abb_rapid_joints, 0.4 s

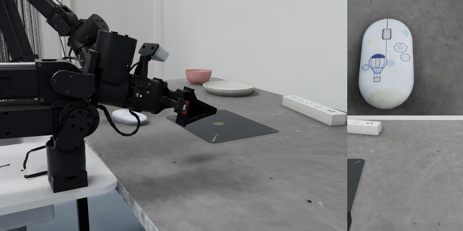R joints -6 0 0 -13 -2 -3, 235 -325 117, 96 -9 -26, -8 -100 4, 89. L joints -46 71 32 -12 11 16, 189 52 73, 26 -58 -77, -91 -41 0, 89. Camera -105 -855 273, 46 85 -27, 88 -48 0
T_ROB_R: MoveAbsJ [-6.4,0.0,0.0,-13.4,-1.9,-3.0], vmax, fine, tool0;
T_ROB_R: g_MoveTo 89.4;
T_ROB_L: MoveAbsJ [-45.7,71.3,32.4,-12.5,11.3,16.4], vmax, fine, tool0;
T_ROB_L: g_MoveTo 89.4;

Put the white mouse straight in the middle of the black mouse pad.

T_ROB_L: MoveAbsJ [-45.8,84.9,36.7,-2.9,11.1,16.4], vmax, fine, tool0;
